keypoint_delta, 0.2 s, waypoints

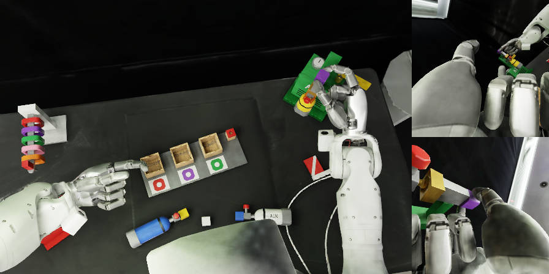R 261 760 409, -80 -25 54, -55 0 -83, 22, tips -50 -79 198, -48 -109 197, -27 -76 100, -7 -79 93, 14 -82 85. L -156 798 191, 88 -46 -7, 45 80 39, 57, tips -52 63 198, -51 130 199, -26 77 98, -6 78 94, 16 80 88. Camera 1028, 0 94 33, 100 0 0

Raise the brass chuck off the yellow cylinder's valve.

R500478498489499485513499522i500500500 L500500500502503502498495499t500500500i500499500
